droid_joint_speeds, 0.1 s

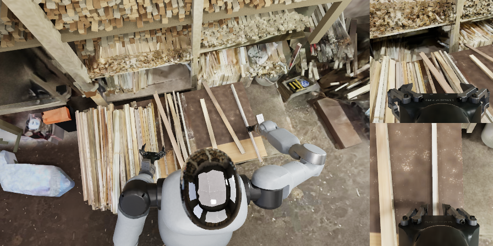R joints -36 39 -47 63 71 -24 2, 444 -399 35, 34 8 -94, 21 -98 0, 31. L joints 123 -73 -31 -125 -12 15 -4, 302 226 267, 82 -11 -57, -15 -99 -2, 102. Camera -37 49 1579, 33 0 -94, -5 -100 -1

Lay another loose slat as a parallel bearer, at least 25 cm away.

[-0.01, 0.01, 0.00, -0.02, -0.01, 0.04, 0.00, 1.00, 0.00, 0.00, 0.00, 0.00, 0.00, 0.00, 0.00, 0.00]
